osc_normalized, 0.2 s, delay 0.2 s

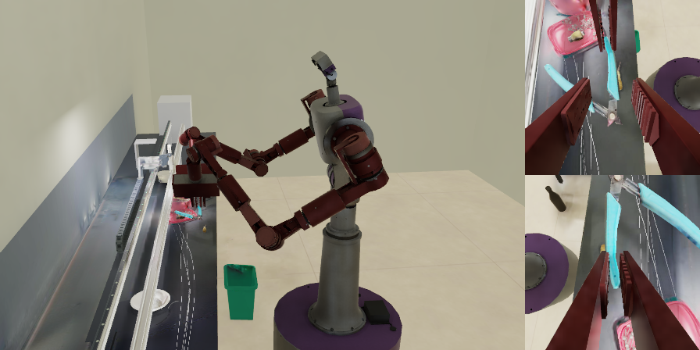R 581 9 101, -6 57 -82, 99 11 0, 8. L 573 90 140, 1 -57 -82, -100 -1 0, 35. Base. Camera 434 1738 848, -6 -94 -34, -100 6 0

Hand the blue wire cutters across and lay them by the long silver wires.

[0.000, 0.000, 0.000, 0.000, 0.000, 0.000, 1.00, -0.002, -0.071, -0.096, 0.000, 0.000, 0.000, 0.26, 0.000, 0.000, 0.000]
